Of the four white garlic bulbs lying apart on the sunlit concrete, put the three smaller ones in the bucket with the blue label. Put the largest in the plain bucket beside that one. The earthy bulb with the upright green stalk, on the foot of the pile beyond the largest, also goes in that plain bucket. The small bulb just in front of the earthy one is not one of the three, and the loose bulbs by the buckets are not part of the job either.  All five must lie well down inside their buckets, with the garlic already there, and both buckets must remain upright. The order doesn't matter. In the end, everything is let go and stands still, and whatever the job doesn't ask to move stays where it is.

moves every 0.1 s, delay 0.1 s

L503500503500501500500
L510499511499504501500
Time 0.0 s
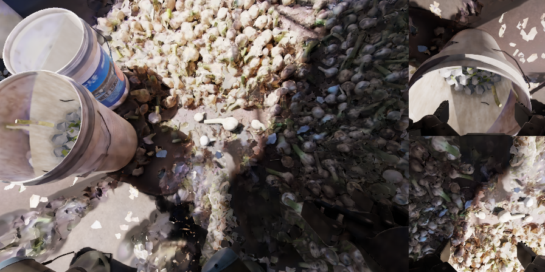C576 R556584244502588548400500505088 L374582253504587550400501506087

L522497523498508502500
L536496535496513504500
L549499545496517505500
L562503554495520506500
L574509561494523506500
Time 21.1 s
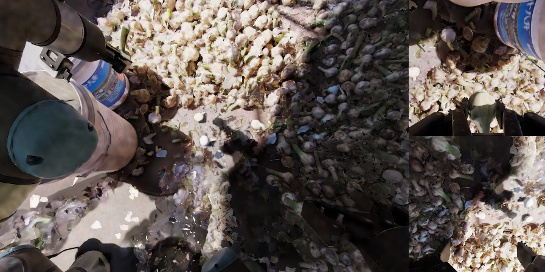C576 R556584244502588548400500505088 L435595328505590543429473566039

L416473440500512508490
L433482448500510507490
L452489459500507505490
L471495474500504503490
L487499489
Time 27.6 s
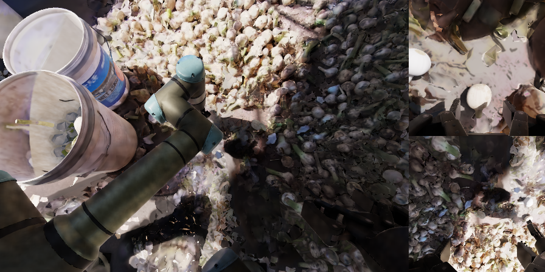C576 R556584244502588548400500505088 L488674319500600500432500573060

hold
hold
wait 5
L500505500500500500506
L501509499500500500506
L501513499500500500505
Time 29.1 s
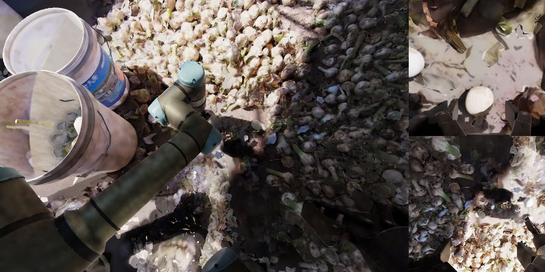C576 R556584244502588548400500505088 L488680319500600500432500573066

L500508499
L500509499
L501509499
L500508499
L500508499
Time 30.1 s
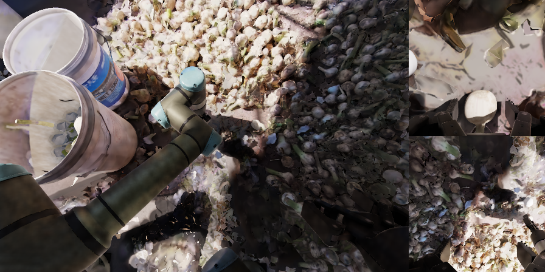C576 R556584244502588548400500505088 L488685319500600500432500573065

L500502499499500500460
L500501499500500500460
L500501499500500500460
L500500499500500500460
L500498499500500500460
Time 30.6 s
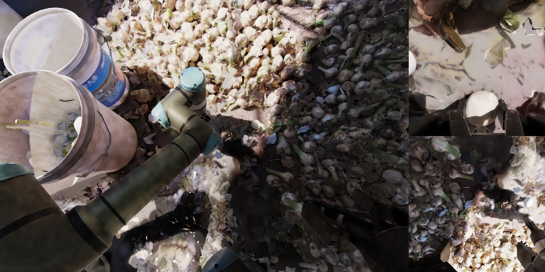C576 R556584244502588548400500505088 L488686319500600500432500573044

L500496499
L500490499
L500484500
L501486501
L501492501
L501497500
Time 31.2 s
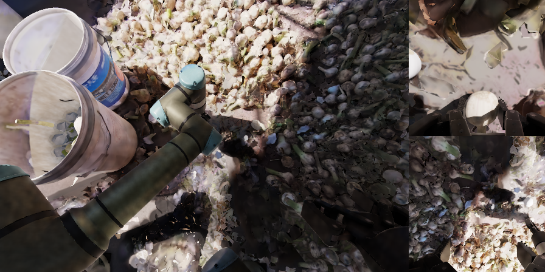C576 R556584244502588548400500505088 L488683319500600499432500573044

L501497500
L500498500
hold
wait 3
L491487513501500499490
L466453545505498496490
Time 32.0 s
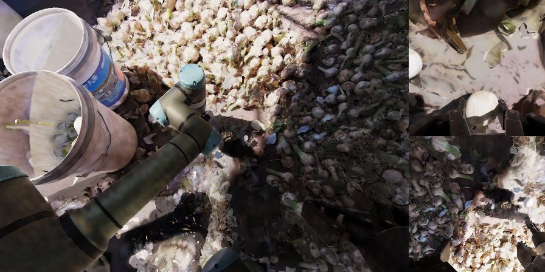C576 R556584244502588548400500505088 L488682319500600500432500573044

L424405585510496492490
L437423567508496494490
L407400573510495493490
L370372574514494494490
L382387564513495494490
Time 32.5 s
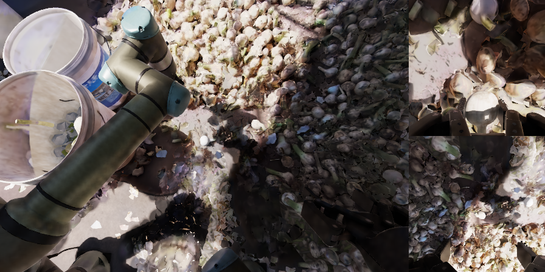C576 R556584244502588548400500505088 L457646349509599513428498569044

L376386542514496497490
L366384524514495498490
L380396521513495499490
L409422502510496500490
L440450497507498501490
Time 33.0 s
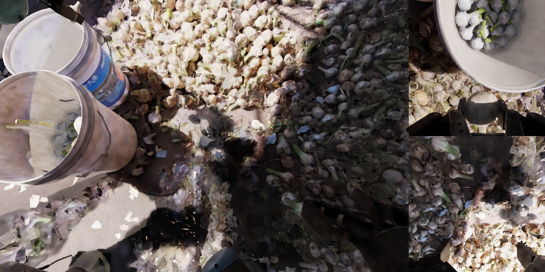C576 R556584244502588548400500505088 L401595366512593535422487561044

L449458497505498501490
L489490499
hold
L500504501
L500503501
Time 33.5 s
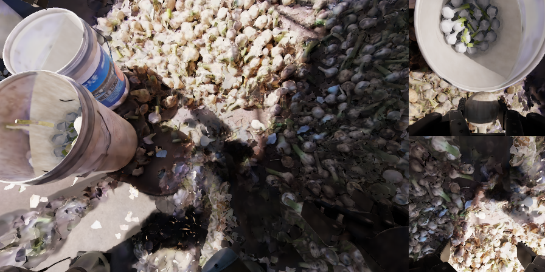C576 R556584244502588548400500505088 L386582365510591540421483559044

L500503501
L500502501
hold
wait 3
L491554495489502504490
L470664472465508513490
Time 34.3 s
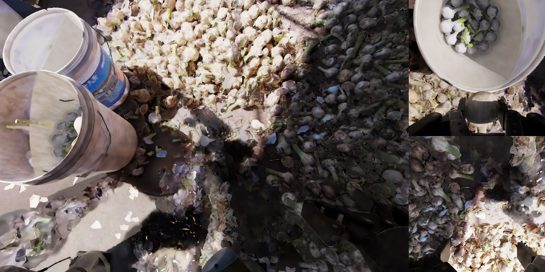C576 R556584244502588548400500505088 L386584365510592539421483559044

L472650473468508512490
L461678442457512512490
L477597461475507506490
L472613446469508507490
L490538478489503503490
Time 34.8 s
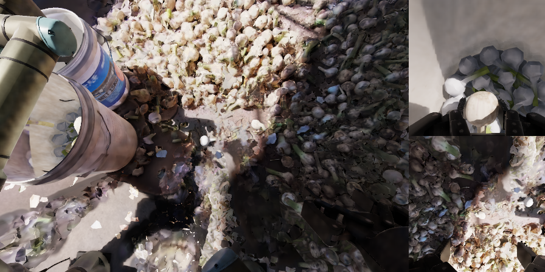C576 R556584244502588548400500505088 L373649348496599487432506573044

L493528483492502502490
hold
hold
L500497500
L500497500
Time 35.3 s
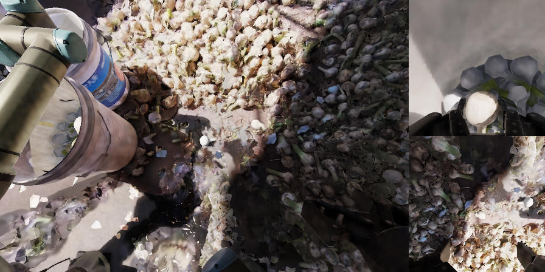C576 R556584244502588548400500505088 L371659343493597478433512573044

hold
hold
hold
hold
L500500500500500500516
L500499500500500500516
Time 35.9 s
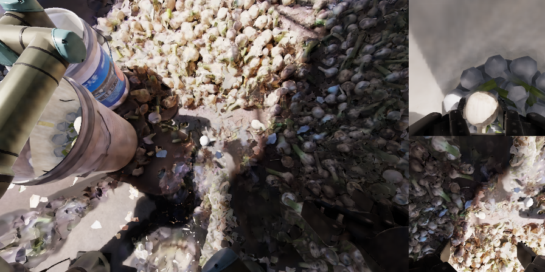C576 R556584244502588548400500505088 L371658343493597479433511573044

L500499500500500500516
L500499500500500500509
hold
hold
hold
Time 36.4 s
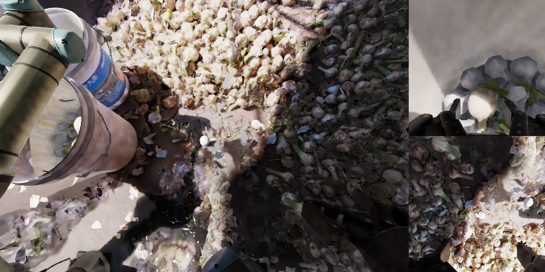C576 R556584244502588548400500505088 L371658343493597479433511573060

hold
L509465523510501498500
L531379564534501495500
L529387558532501495500
L538338558542500492500
L530360536534501493500
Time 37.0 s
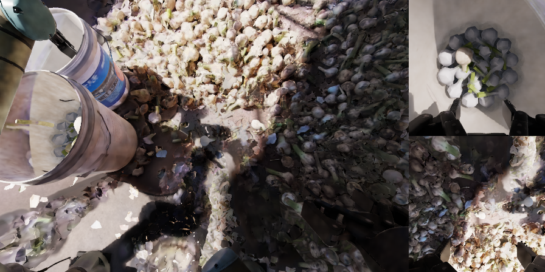C576 R556584244502588548400500505088 L379626359497600509434492574060

L526380528528501494500
L507468505507500498500
L500503501
L500504501
L500504501
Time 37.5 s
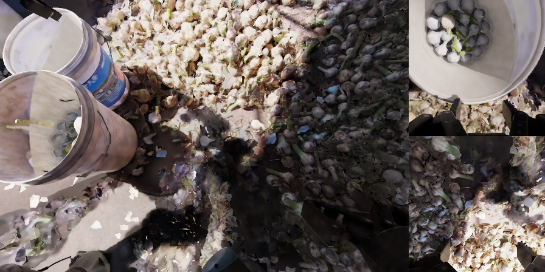C576 R556584244502588548400500505088 L386591368504593538433475570060

L500504501
L500503501
L500502500
hold
hold
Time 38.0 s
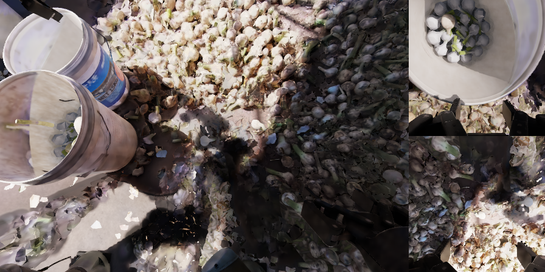C576 R556584244502588548400500505088 L386592368504593537433475570060

hold
L512506499499501500500
L544525495496504500500
L590551485493509500500
L631578468489513501500
L594555473492509501500
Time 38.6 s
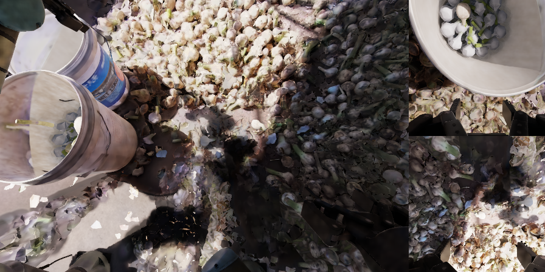C576 R556584244502588548400500505088 L407604365506595531438479576060

L606561457491510502500
L622576434489513504500
L608569439490512503500
L596566427491512504500
L595572408491513505500
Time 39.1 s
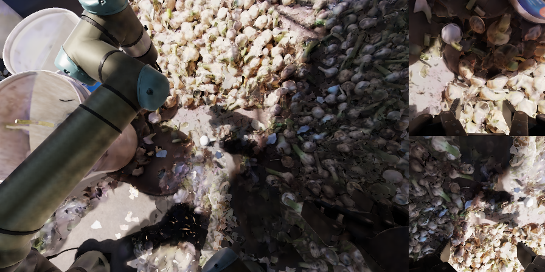C576 R556584244502588548400500505088 L456636341506599514453490588060

L584564417492511506500
L562553420493510506500
L552551418493509506500
L557561400492512507500
L531535437496507504500
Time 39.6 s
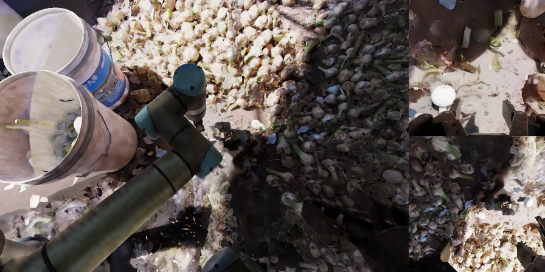C576 R556584244502588548400500505088 L490666301498600501470499596060

L513514472499503502500
L503502493
L501498500
L500498500
L500498500
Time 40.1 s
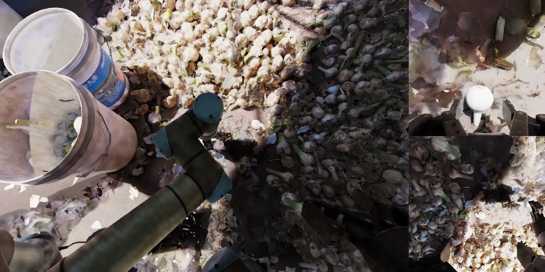C576 R556584244502588548400500505088 L495672289495600498474500597060

L500498500
hold
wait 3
L500506500500500500510
L500511499500500500510
L500511500500500500509
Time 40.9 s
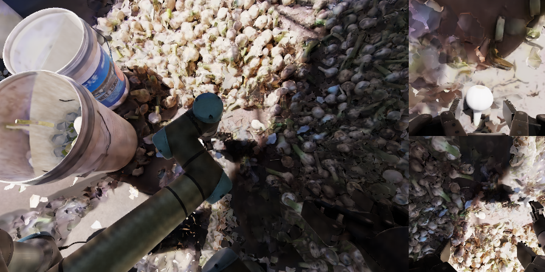C576 R556584244502588548400500505088 L495672289495600499474500597065

L500513499
L500513499
L499513499
L499512499
L499512500
